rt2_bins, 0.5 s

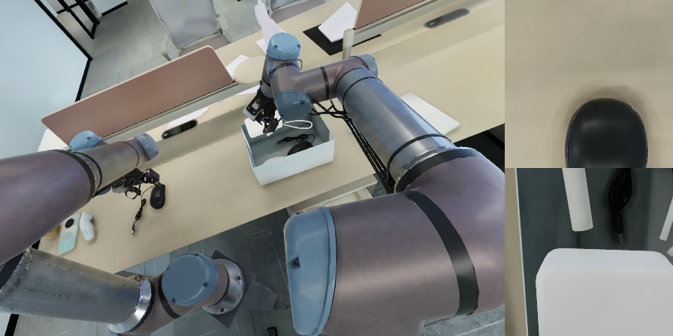R 519 382 427, -5 40 -92, -70 -67 -25, 68. L 144 729 326, 0 -1 -100, -69 72 0, 82. Camera 88 -1 1012, 35 45 -82, 49 -84 -25

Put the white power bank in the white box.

0 128 128 107 128 128 128 174 128 128 128 128 128 128 17
